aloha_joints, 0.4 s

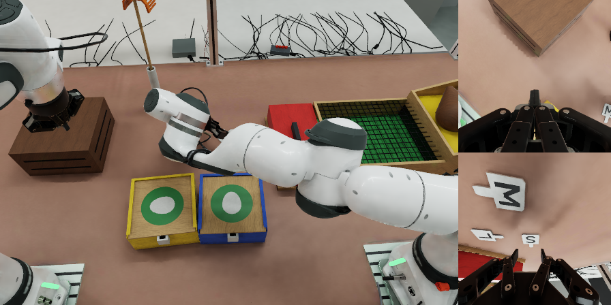R joints -103 -83 124 -42 19 97 -74, 530 -8 51, 35 -54 -77, 83 55 -1, 58. L joints -28 -48 -13 -151 11 108 -86, 286 357 367, 29 22 -93, 70 -71 5, 0. Camera -195 7 869, 60 -4 -80, -7 -100 0
[-0.489, -0.843, -0.230, -2.630, 0.195, 1.884, -1.498, 0.00, -1.802, -1.449, 2.166, -0.726, 0.331, 1.694, -1.291, 0.66]

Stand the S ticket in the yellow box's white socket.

[-0.264, -0.676, 0.063, -2.505, 0.209, 1.888, -1.359, 0.00, -1.803, -1.448, 2.174, -0.726, 0.323, 1.696, -1.287, 0.66]
